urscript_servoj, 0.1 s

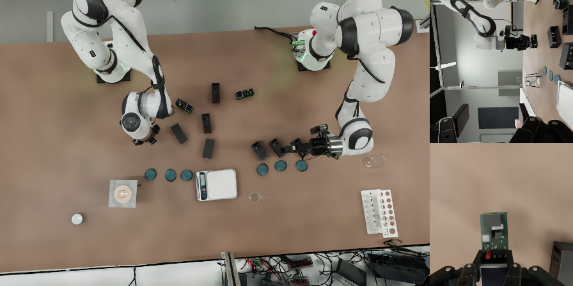R joints 118 32 -85 -149 52 141 139, 381 -333 89, 4 -1 -100, -55 84 -3, 35. L joints -29 19 31 -130 -95 83 -124, 498 259 289, 3 -100 0, 0 0 -100, 68. Camera 584 -39 1525, -11 1 -99, 7 100 0
servoj([2.0651, 0.5524, -1.4766, -2.6026, 0.8990, 2.4671, 2.4234]) # right
rq_move(152) # right
servoj([-0.5127, 0.3379, 0.5375, -2.2766, -1.6520, 1.4476, -2.1655]) # left
rq_move(56) # left

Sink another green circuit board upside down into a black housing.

servoj([1.9904, 0.5015, -1.4075, -2.5313, 0.9135, 2.5259, 2.2771]) # right
rq_move(255) # right
